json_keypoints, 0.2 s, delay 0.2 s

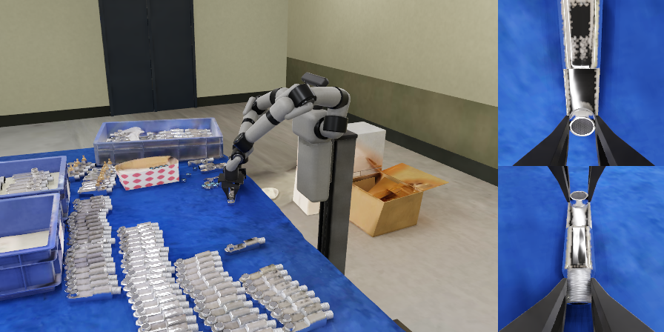R 358 -27 21, 33 79 -51, 92 -38 1, 21. L 403 82 34, -2 -11 -99, -92 40 -2, 23. Camera 908 1703 787, -32 -88 -34, -94 34 0
{"right": {"points": [318.1, -122.3, 82.0, 339.3, -19.2, 20.9, 376.7, -34.7, 21.1]}, "left": {"points": [405.5, 96.0, 152.9, 383.1, 91.0, 33.2, 422.5, 73.9, 34.2]}}

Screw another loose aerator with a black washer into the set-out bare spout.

{"right": {"points": [316.7, -121.4, 81.7, 346.7, -21.9, 21.0, 365.2, -29.5, 21.0]}, "left": {"points": [405.4, 96.4, 152.4, 391.7, 98.2, 31.9, 412.4, 69.3, 34.3]}}
